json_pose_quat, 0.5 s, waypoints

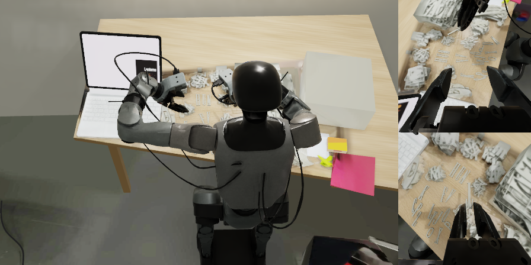R 289 34 87, 43 29 -85, 54 -84 -2, 12. L 246 182 136, 10 -70 -71, -99 -16 2, 60. Camera -601 159 1236, 55 -2 -83, -3 -100 0
{"right": {"position": [0.289, 0.034, 0.087], "rotation": [0.083, -0.924, -0.271, -0.256], "gripper": 0.012}, "left": {"position": [0.246, 0.182, 0.136], "rotation": [0.255, 0.706, -0.595, 0.286], "gripper": 0.060}}

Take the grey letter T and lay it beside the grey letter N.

{"right": {"position": [0.330, 0.067, 0.047], "rotation": [0.023, -0.947, -0.085, -0.309], "gripper": 0.000}, "left": {"position": [0.246, 0.185, 0.136], "rotation": [0.256, 0.708, -0.594, 0.283]}}
